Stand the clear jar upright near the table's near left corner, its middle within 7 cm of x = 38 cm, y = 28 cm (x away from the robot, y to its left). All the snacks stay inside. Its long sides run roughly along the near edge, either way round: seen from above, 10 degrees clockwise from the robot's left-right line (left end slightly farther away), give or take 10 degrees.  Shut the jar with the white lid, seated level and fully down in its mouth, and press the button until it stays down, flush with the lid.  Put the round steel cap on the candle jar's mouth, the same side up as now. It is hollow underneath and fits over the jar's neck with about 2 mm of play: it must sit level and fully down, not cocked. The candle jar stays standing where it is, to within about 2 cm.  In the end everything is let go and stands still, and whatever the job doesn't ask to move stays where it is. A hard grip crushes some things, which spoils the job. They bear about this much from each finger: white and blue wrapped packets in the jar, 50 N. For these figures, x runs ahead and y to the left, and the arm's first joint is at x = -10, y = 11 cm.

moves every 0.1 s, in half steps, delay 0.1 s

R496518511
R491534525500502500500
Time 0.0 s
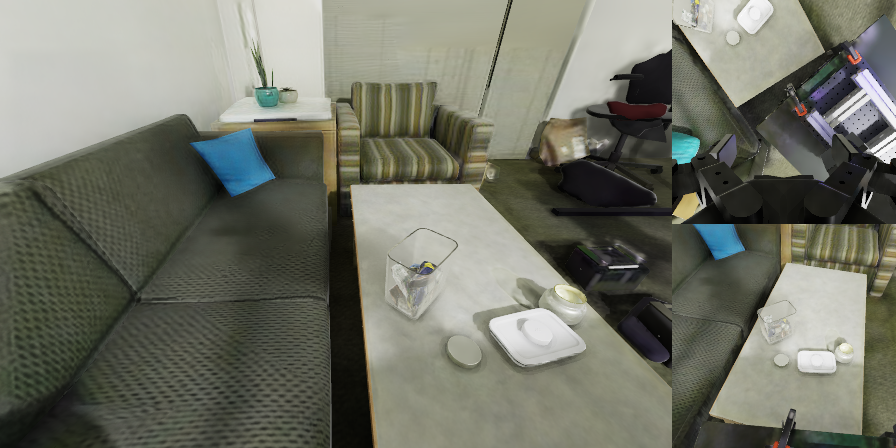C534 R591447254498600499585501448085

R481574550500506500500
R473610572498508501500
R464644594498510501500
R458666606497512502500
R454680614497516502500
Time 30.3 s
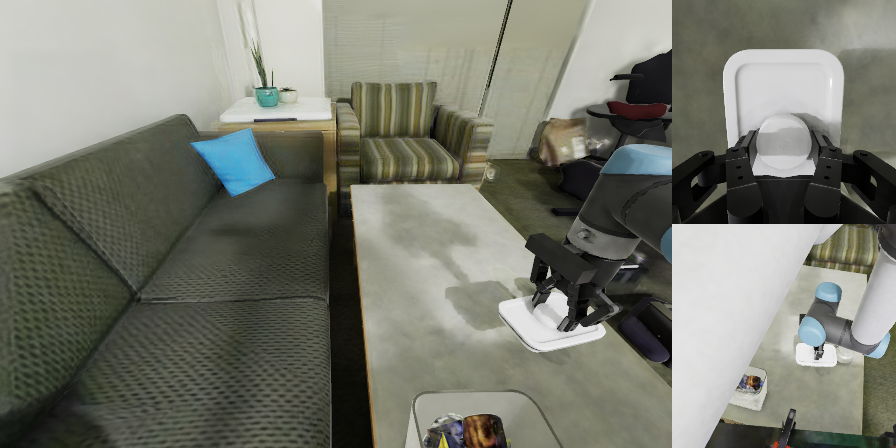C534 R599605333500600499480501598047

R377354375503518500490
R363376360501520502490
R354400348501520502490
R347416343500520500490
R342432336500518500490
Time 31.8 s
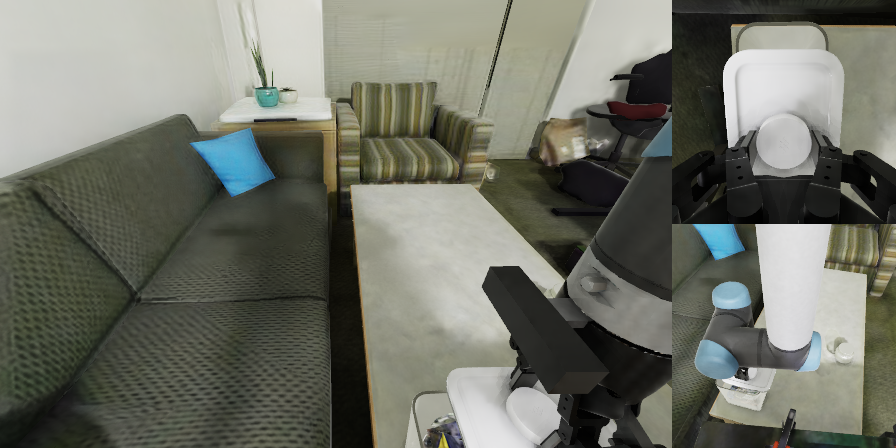C534 R551583283500600500499500600047

R495504496
R496502498
hold
hold
hold
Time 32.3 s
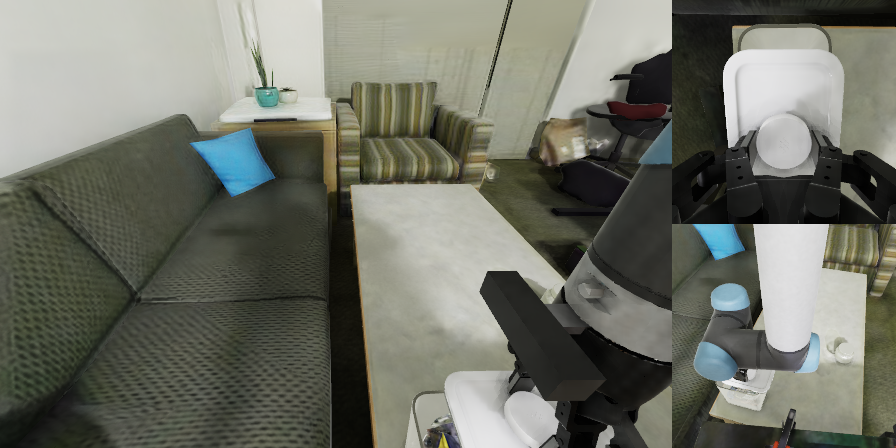C534 R551584282500600500499500600047

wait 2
R484500502
R467502503502498499490
R454508503
R447512503502496499490
R458516502
R468520502
R483520501
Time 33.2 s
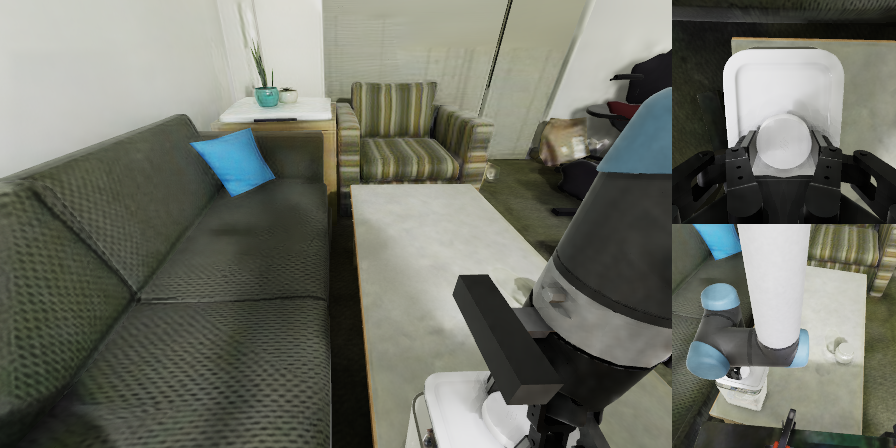C534 R545585283500600500498500600047

R490520500
R496520501
R498520501
R500522500
R501522502
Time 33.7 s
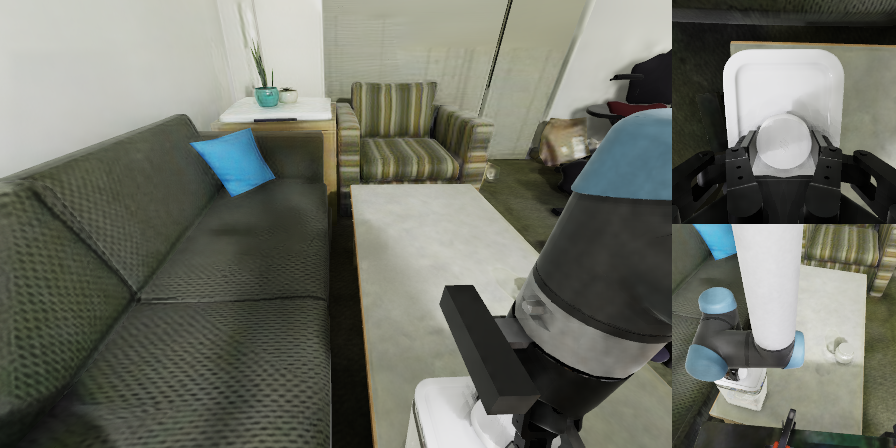C534 R543588283500600500497500600047

R501524502
R501524502
R501520502
R501518502
R501512502
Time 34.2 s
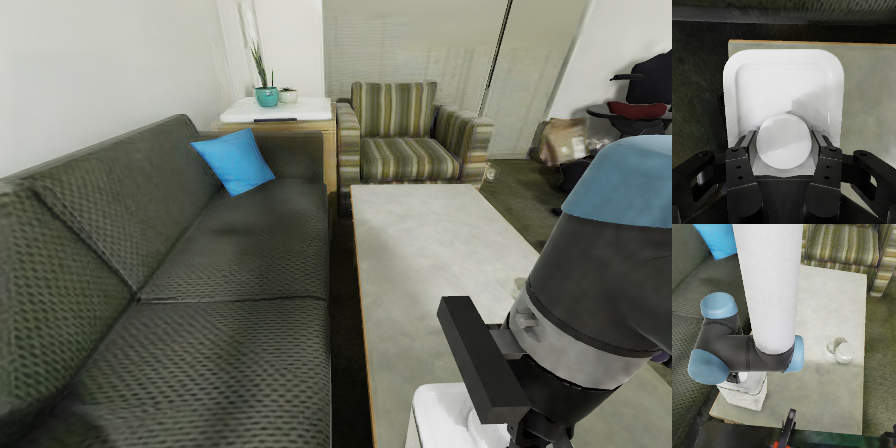C534 R543592283500600500497500600047

R501508502
R501506502
hold
R501502502499500498518
R501500502499500498518
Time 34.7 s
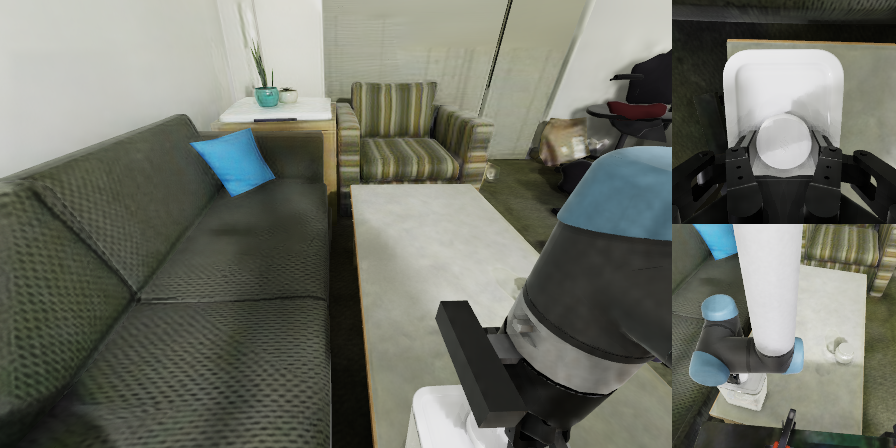C534 R543593283500600500497500600047

R500486500499500498518
R500472500500500500518
R500464500500500500517
R500460500
R500468500500500500484
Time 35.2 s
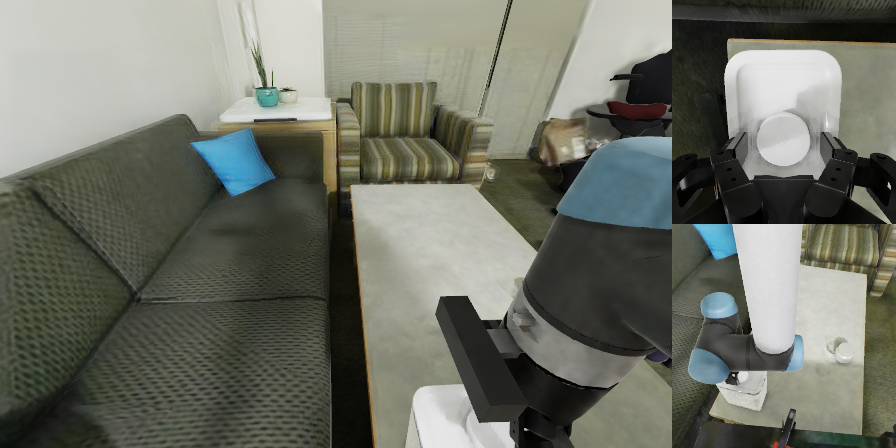C534 R543590283500600500497500600065

R500476497500500500484
R500484497500500500460
R500490497500500500460
R499492498500500500460
R499494498500500500460
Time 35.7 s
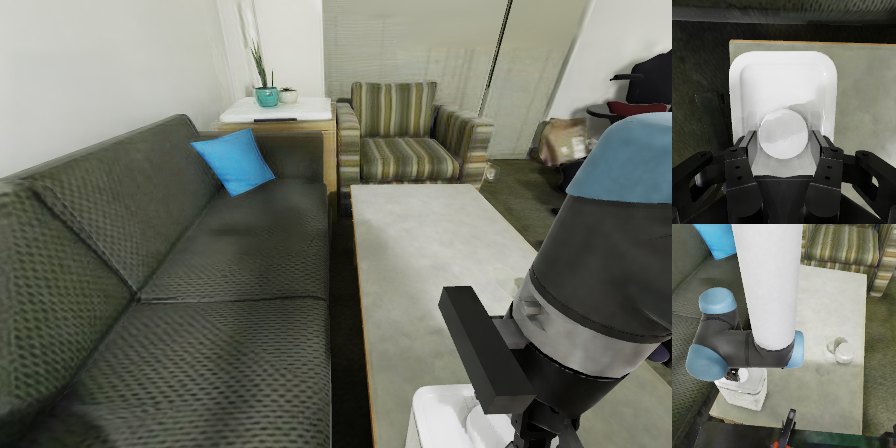C534 R543588283501600500497500600038

R499494498500500500465
R500496500500500500479
R500498500500500500486
R500498500500500500493
hold
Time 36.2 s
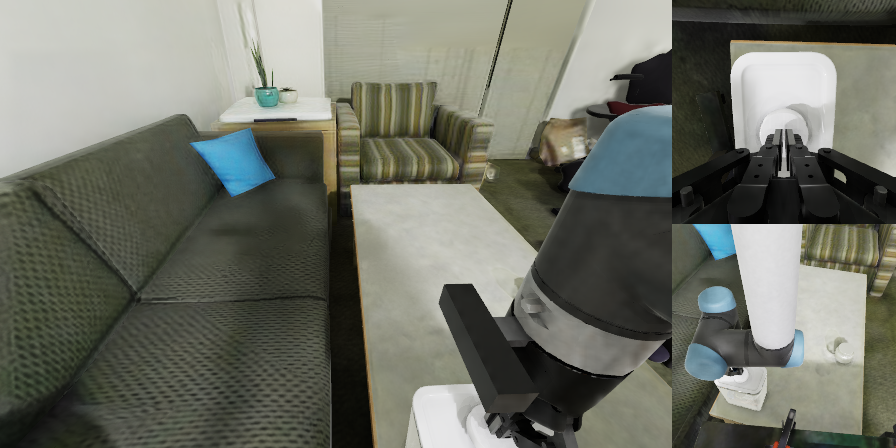C534 R543587283501600500497500600004

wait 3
R500512500
R500522500
R500530500
R500538500
R501538502
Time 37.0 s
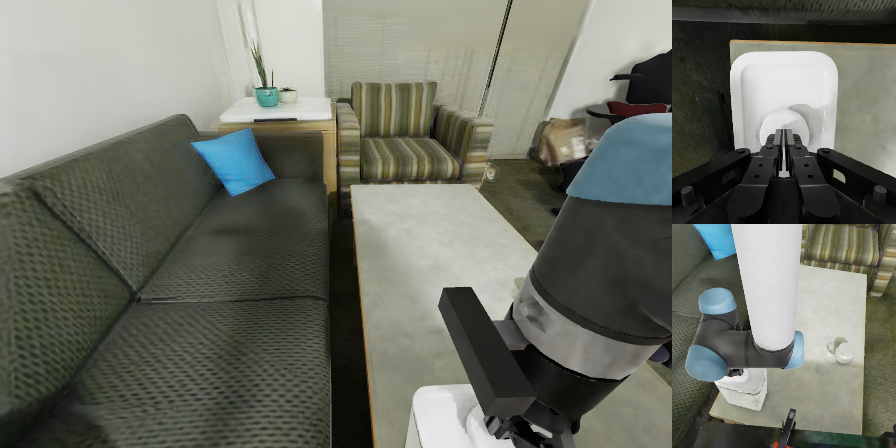C534 R543589283501600500497500600003

R501536502
R500528500
R500520500
R500514500
R501510502
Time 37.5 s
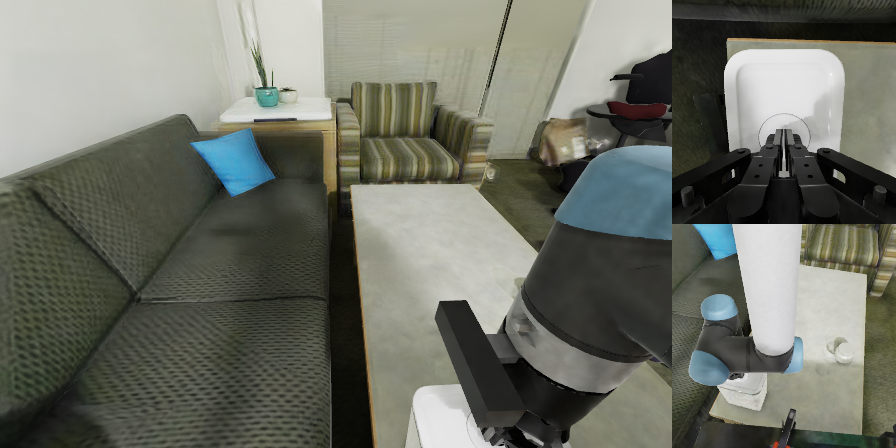C534 R543593283501600500497500600003

R501508502
R500508500
R500506500
R500506500
R500488500
R500472500
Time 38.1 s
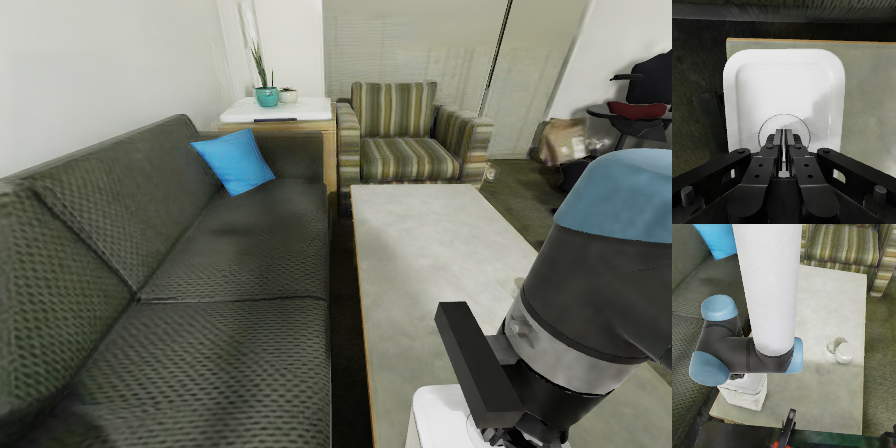C534 R543593283501600500497500600003

R500434500498500501540
R500400500498500501540
R500384500500500500540
R503378500500500500540
R503396500500500500540
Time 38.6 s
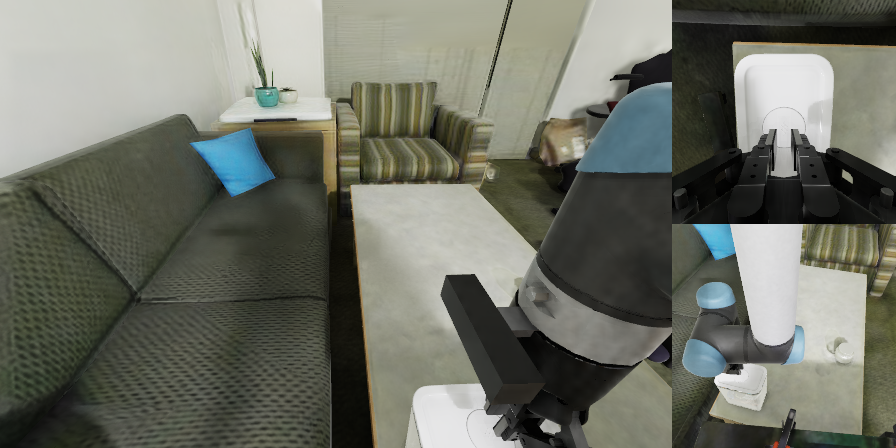C534 R543581283500600500497500600029

R503414500500500500540
R503442500500500500529
R503464500500500500528
R503480500500500500521
R503490500500500500508
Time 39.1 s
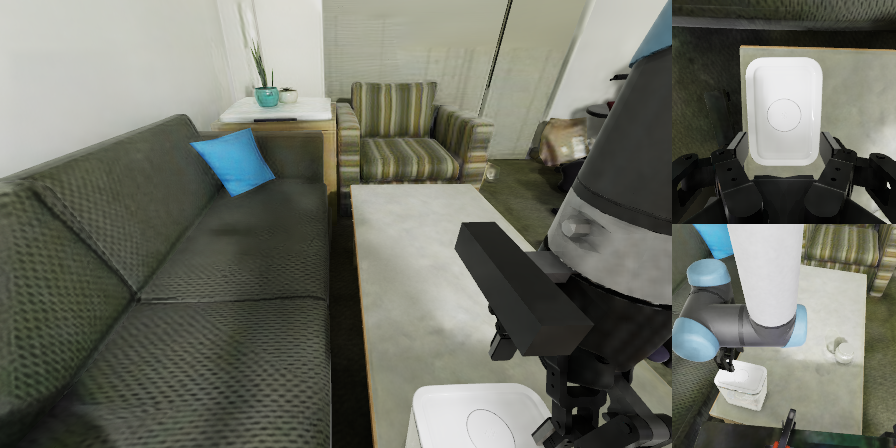C534 R543571283500600500497500600067

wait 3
R500504500
R500504500
R500504500
R500504500
R500504500
hold
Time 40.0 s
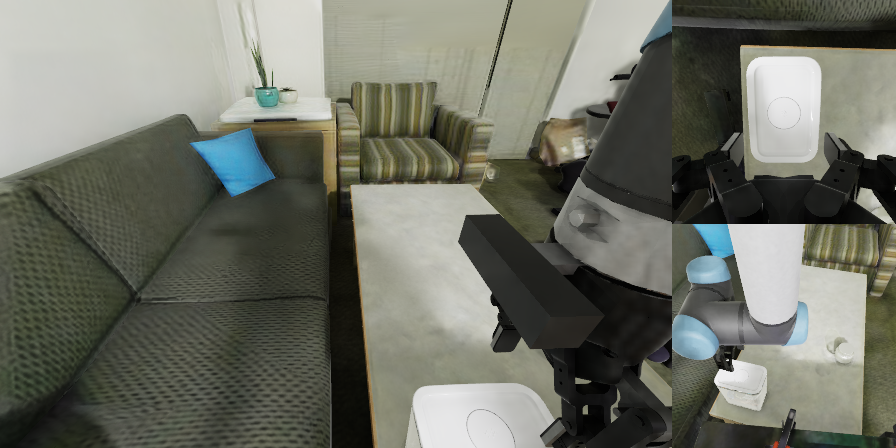C534 R543570283500600500497500600072

hold
hold
hold
hold
hold
